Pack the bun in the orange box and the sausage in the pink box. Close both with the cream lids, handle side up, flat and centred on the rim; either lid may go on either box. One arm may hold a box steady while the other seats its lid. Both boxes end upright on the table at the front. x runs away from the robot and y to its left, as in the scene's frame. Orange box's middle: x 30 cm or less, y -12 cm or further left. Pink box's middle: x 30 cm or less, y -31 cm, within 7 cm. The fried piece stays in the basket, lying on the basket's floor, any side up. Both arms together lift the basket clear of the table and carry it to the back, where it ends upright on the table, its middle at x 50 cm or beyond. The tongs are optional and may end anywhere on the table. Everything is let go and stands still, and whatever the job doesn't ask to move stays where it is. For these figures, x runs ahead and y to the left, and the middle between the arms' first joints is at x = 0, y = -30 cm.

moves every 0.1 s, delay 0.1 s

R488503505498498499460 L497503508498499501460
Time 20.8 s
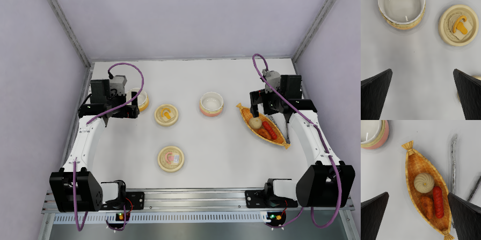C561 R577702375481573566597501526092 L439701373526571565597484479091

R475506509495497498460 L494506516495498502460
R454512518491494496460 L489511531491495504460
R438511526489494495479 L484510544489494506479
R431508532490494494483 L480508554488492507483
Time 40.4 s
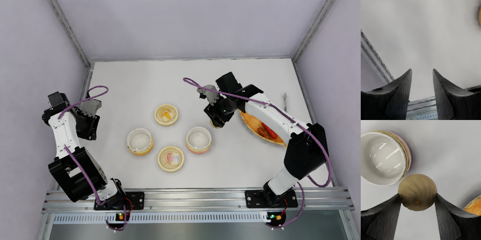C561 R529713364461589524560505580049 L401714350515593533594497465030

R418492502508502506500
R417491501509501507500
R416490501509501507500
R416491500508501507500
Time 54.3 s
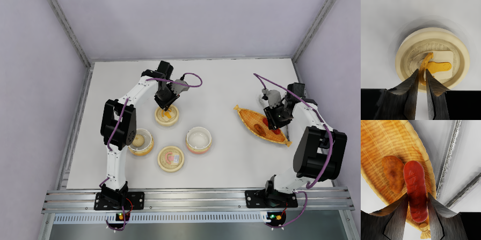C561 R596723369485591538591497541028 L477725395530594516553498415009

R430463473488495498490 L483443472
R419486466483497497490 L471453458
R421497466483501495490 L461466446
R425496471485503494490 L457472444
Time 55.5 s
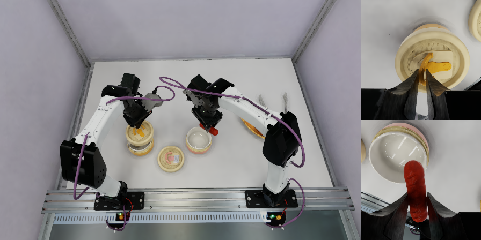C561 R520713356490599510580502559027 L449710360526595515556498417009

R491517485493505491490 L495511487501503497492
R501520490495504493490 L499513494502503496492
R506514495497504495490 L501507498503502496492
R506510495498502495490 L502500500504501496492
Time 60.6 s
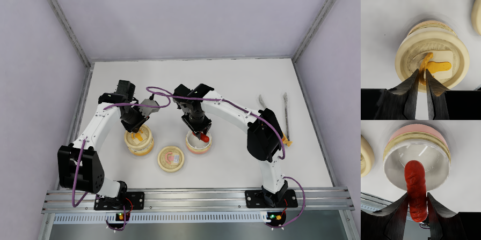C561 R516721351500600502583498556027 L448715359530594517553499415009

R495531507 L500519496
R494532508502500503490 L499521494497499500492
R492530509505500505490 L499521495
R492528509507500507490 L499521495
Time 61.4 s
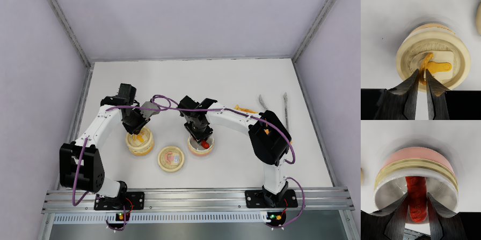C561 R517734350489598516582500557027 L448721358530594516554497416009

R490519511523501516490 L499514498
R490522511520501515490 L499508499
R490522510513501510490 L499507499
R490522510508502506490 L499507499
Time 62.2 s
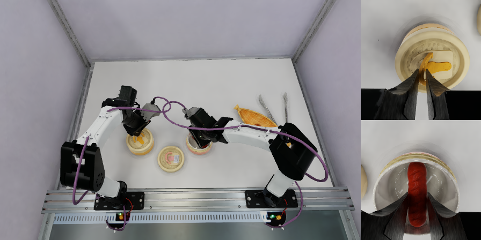C561 R514734353472587540582500557028 L448723358530594516554497416010

R499513501496501496515 L499506499500500501520
R498503502496501497500 L498504497
R498485502495500497500 L498490495
R497470503493500496500 L497477493497500501500
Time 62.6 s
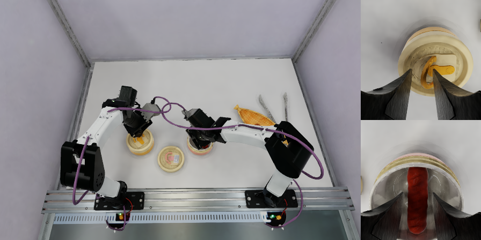C561 R515737352476589537583499556042 L448724359531594518554499416030

R499446504491500495500 L502458490497496501500
R502429503488500494500 L508441488498493501500
R532446498488499494528 L523453476497480501522
R563471493489498493528 L535471463496468502522
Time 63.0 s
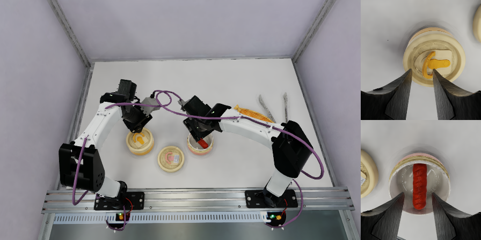C561 R513716355477591534583500556050 L452712360531593520557499418036

R591499487490496492521 L541489453495457502516
R595502486493494495500 L541499453495450503500
R586496491497491500500 L539504458496444503500
R579495496499489502500 L539505464498441503500
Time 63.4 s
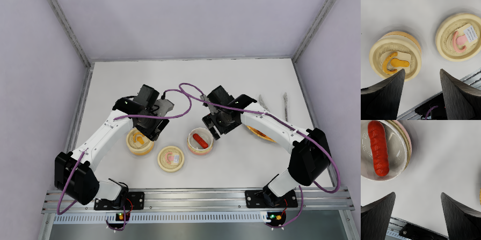C561 R540716352487596526585498552071 L467709348525594524576496436052

R577498498499487502500 L531506472500444503500
R577501497499486502500 L522509479501448504500
R577502496499485502500 L510512490502461504500
R576501496499485502500 L503512496503472504500
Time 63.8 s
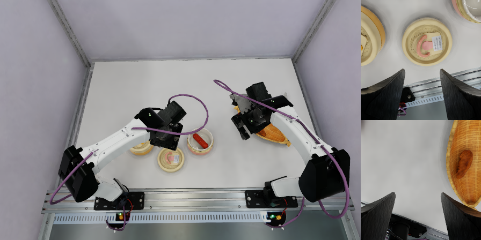C561 R568715351487596525585498553071 L481712336512595528596495473052

R575500497500484503500 L497514502504483503500
R574501497500483503500 L493519503504490504500
R560504500501483503500 L492525502503494505500
R546506505501483503500 L492525502503496505500
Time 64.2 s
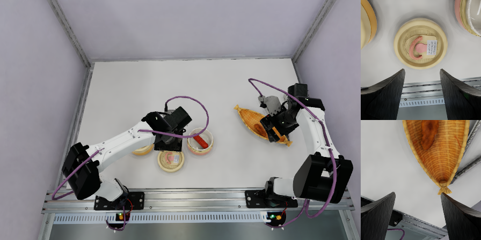C561 R595716347486597521584500554071 L482716335508595530599495490052

R525510510503485504500 L494517503504498504500
R511514512504487504500 L494510504504498504500
R503510512505491504500 L494503504504499504500
R499507512505493504500 L493502503504499504500
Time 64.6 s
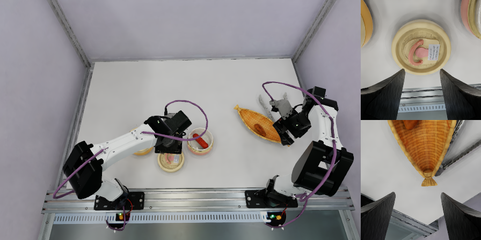C561 R605719347484597518578501562071 L483721335508595530599495491052

R498505511504496504500 L492502502503499505500
R498504510504497504500 L491502501503499506500
R498504509504497504500 L490502501502499506500
R498504509503498504500 L490502501502499506500
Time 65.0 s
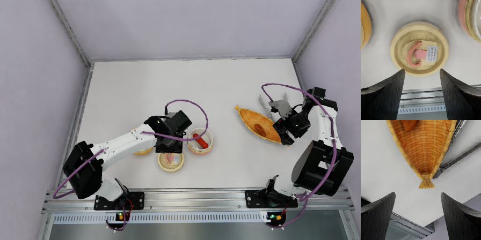C561 R605720347484597519577500564071 L483721336508595531599494491052

R497504509503498504500 L490502501502499506500
R497503509503498504500 L490502501502499506500
R497503509503498504500 L490502501502499506500
R498503508503498504500 L491502500502499505500
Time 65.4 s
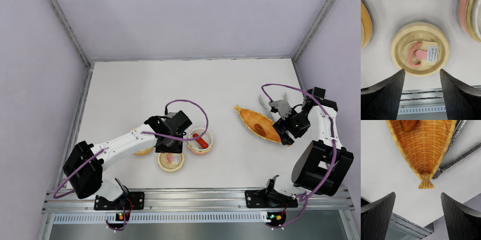C561 R605720347484597519577500564071 L483721336507595532599495491052

R498503508503498504500 L492501499501499504500
R498503508503498504500 L494501498500499503500
R497503508503498504500 L494501497
R497503508503498504500 L495501497
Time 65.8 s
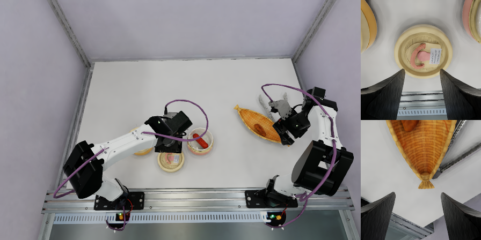C561 R605720347484597519577500564071 L482721337505594533600498492052

R497503507502499504500 L496501497
R498503506502499504500 L496501497
R498503506502499504500 L496501497
R498503506502499503500 L496501497
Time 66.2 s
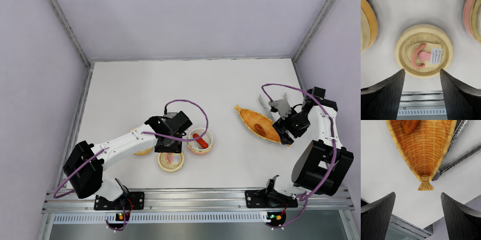C561 R604720348483596520576501565071 L482721336504594533600498492052

R499503506502499503500 L497501498
R499503505501499503500 L497501498
R499503505501499503500 L498500499
R498503505501499503500
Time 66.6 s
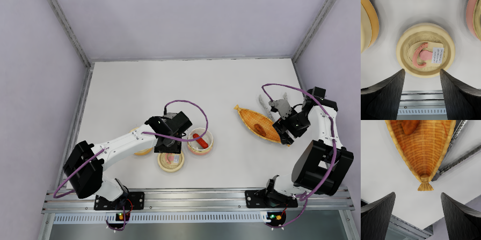C561 R604720348482596520576501565071 L481722336503594533600499492052

R498502505501499503500
R498502505502499503500
R499502505502499503500
R498502505502499503500
R499502505502499503500
R499502505502499503500
R498502505501499503500
R498502505501499503500 L501509499500505500500
R498502505 L502517498500509500500
R499502505 L503524499501509499500
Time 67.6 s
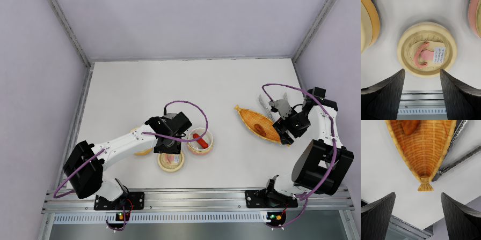C561 R604720348482596520576501565071 L480723335502595532600500492052

R499502505 L507523502502507498500
R499501505 L510522504502505496500
R499500504 L511521505502504496500
R500499504 L511516505502504497500
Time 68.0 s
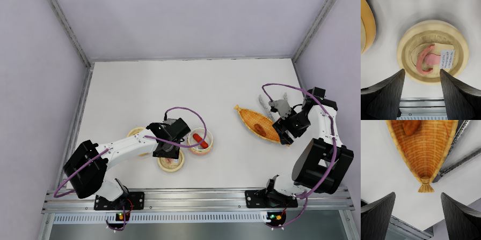C561 R604721348481596519576502565071 L479731334502595532599502488052

R500499504 L510509505501504497500
R500499504 L510502505501503497460
R500499504 L509500504501503497460
R499499504 L507500503501503498460
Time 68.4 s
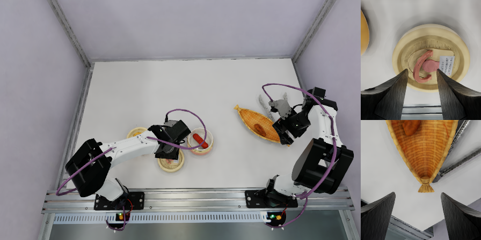C561 R604721348481596519576502565071 L479733334503595532599501487028

R500500504 L507500503500503498487
R500500504 L507501503500503498491
R500499504 L507501503500503498491
R500499504 L507500503500503498491
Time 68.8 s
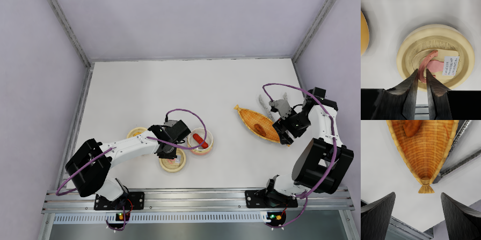C561 R604721348480596520576503565071 L479733335503595533599501487011

R501499503 L506488503500503498491
R501499503 L506476502500503498491
R501499503 L507452503500503498491
R501499503 L507431503501503497491
R500499503 L519423510501503496492
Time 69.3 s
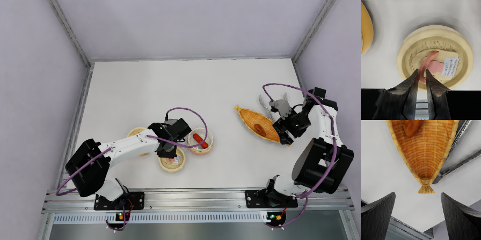C561 R604721348480596520576503565071 L481726335502595532599502487010

R500499503 L526428512501503497492
R500499503 L541454518499503500492
R500499503 L553481523497503503492
R500499503 L560499528496502504492
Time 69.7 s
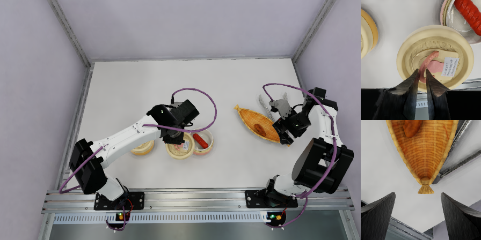C561 R604721349479596520576503565071 L490708341508593535599497485010

R500499502 L562501531497500502492
R501499502 L551500527
R501498502 L540501521501499497492
R501498502 L522508511
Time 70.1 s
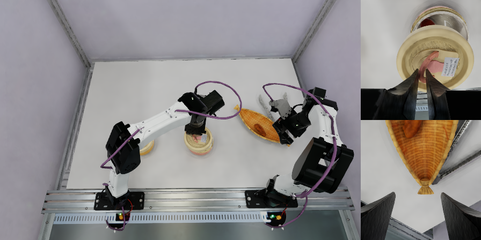C561 R604721349479596520576503565071 L509711351504595532599501484010

R500498501 L514512507
R501498502 L511507505
R500498502 L510504505502500497492
R500498501 L508503504
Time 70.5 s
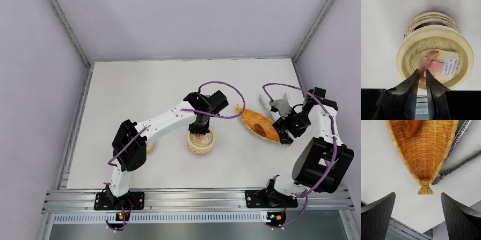C561 R604721349479596520576503565071 L511714352504595531599501484010

R500498502 L507503503
R501498501 L507503503
R501498501 L506503503
R501498501 L506502503
R500498501 L506503503
R500498501 L506502503
R500498501 L506503503
R501498501 L506502503
R501498501 L506503503
R501498501 L506503503
R500498501 L506503503
R500498501 L502504505
R500498501 L497506507
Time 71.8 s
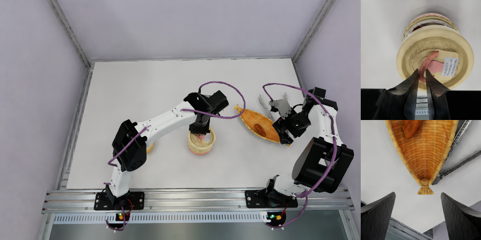C561 R604721349479596520576503565071 L511714352504595532599501484010

R501498501 L497505507
R501498501 L498501507
R500498501 L502495507502500497492
L502494507502500497492
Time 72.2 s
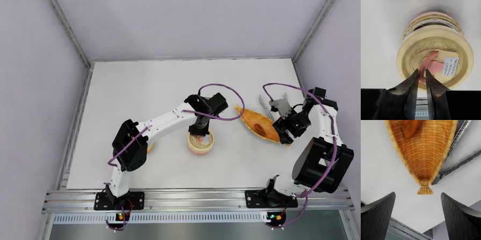C561 R604721349479596520576503565071 L511717351503595531599502484010

L501494507502500497492
L501494506501500497492
L500494506
L500495506
L500495506
L500495506
L500495505
L500494505
L500495504
L501495503
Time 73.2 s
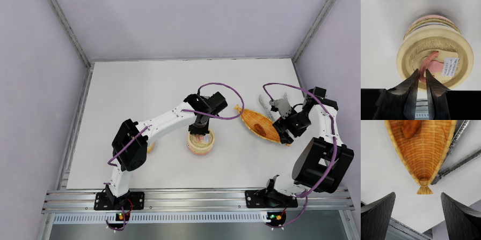C561 R604721349479596520576502565071 L511717352504595532599501485010

L501494503
L501494503
L501495502
L501495502
L501494503
L501495503
L501495502
L501494502
L501501503
L501507502
L501513502
L502515503
L501516502
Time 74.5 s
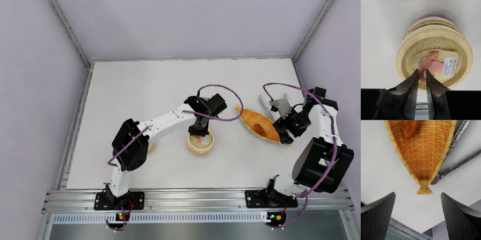C561 R604721349479596521576502565071 L511720353503595532599501485010

L501516502
L502511500500502498524
L502510500500502499524
L503510500499502500521
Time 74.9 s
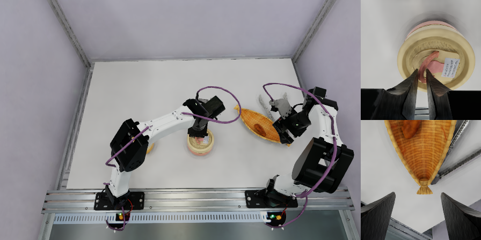C561 R604721349479596521576502565071 L510724353504594533599501486031

L504504502
L504504502
L504504502
L504504502
L504491502
L504478502
L510458503499500497500
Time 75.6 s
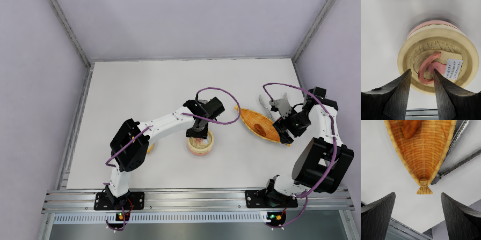C561 R604721349479596521576502565071 L510723353504594533599501486032

L515441504499498494500
L534454506496491485506
L548477505492484477506
L561500504488479471505
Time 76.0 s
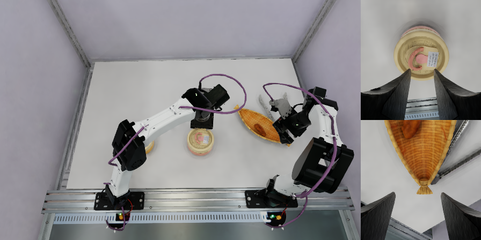C561 R604721349479596521576502565071 L517708356513592537599491489035

L572509507488477466500
L583503512490475460500
L590494517493473456500
L591493517493474455500
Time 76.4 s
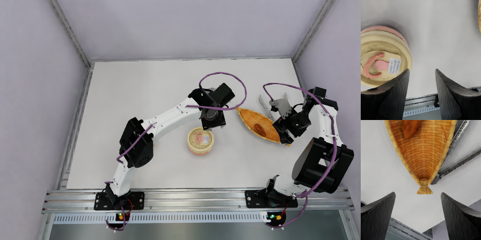C561 R604721349479596521576502565071 L533712359528590533593466513038

L591496515493475457500
L576503511493480464500
L562505509495484470500
L544509508496490478500
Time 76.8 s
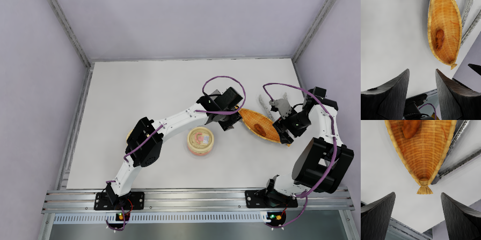C561 R604721349479596521576502565071 L554714363547579539571439535038

L533511508498495484500
L526516507499498489500
L521521504500501492500
L517524502500501494500
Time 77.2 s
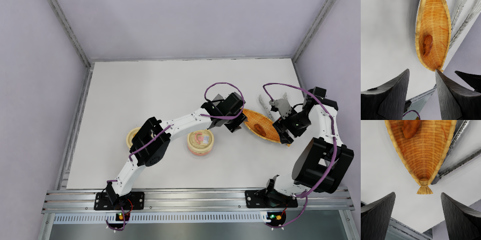C561 R604721349479596521576502565071 L561721365553573542561432542038

L516524501500502495500
L515515501500502495500
L513506500500502495500
L511500498500502495500
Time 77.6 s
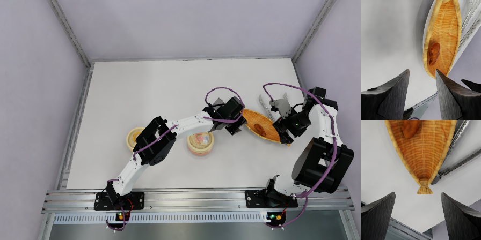C561 R604721349479596521576502565071 L563727366553573542560432542038

L510497497500502495500
L509497497500503496500
L508498496500503497500
L508497497500503497500
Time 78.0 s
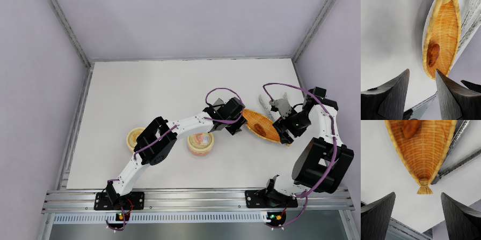C561 R604721349479596521576502565071 L563728367554573543559431542038

L508497497500503497500
L508497497500503497500
L508497497500503497500
L508497497500503497500
L508497497500502497500
L507498497500502497500
L506498498
L505499498
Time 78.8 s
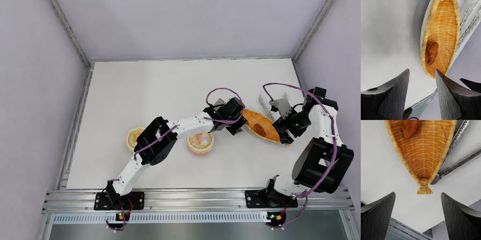C561 R604721349479596521576502565071 L564727366556572542559430541038

L504499499
L503500499
L503500499
L503500499
L503499499
L503499499
L503499499
L503500499
L503500499
L503499499
L502499499
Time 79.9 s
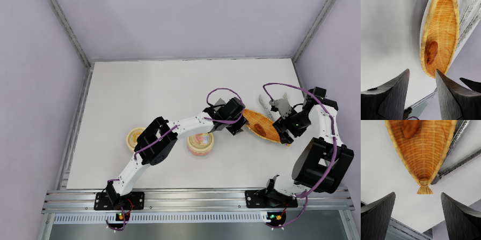C561 R604721349479596521576502565071 L565727366556572541558430541038

L502498499
L502498499
R502506502500498500500 L506504500
R504513505500495500500 L510509502
R505519506500494500500 L515515506
R505524507500493500500 L520517509
R504528505500495500500 L521512512
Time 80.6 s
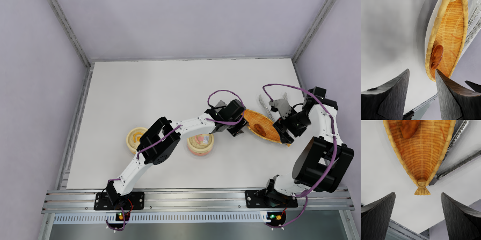C561 R605722351480596521573501568071 L567734367555573540560432542038

R502530501499496501500 L520507512
R500530500 L515500509501500497500
R500529500 L511496507
R499529500 L507496504
